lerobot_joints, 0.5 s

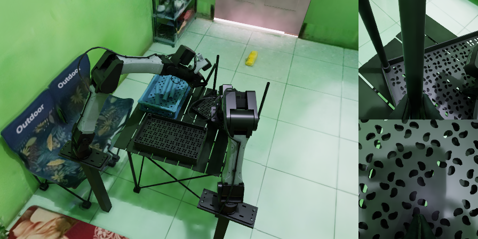R joints 20 109 59 -10 -1 0, 405 -161 23, 47 18 -86, 35 -94 -1, 0. L joints -35 122 98 -17 10 2, 465 -52 156, 51 -58 -64, -69 -71 9, 11. Camera -497 -318 1034, 61 25 -75, 37 -93 0
{"right_j1.pos": 19.7, "right_j2.pos": 109.4, "right_j3.pos": 59.1, "right_j4.pos": -9.5, "right_j5.pos": -0.6, "right_j6.pos": -0.2, "right_grip.pos": 0, "left_j1.pos": -35.0, "left_j2.pos": 121.7, "left_j3.pos": 98.0, "left_j4.pos": -17.0, "left_j5.pos": 10.4, "left_j6.pos": 1.9, "left_grip.pos": 11}

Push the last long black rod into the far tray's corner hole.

{"right_j1.pos": 19.7, "right_j2.pos": 109.8, "right_j3.pos": 59.2, "right_j4.pos": -11.3, "right_j5.pos": -0.3, "right_j6.pos": 0.1, "right_grip.pos": 0, "left_j1.pos": -35.0, "left_j2.pos": 121.0, "left_j3.pos": 98.4, "left_j4.pos": -17.0, "left_j5.pos": 10.7, "left_j6.pos": 1.9, "left_grip.pos": 0}
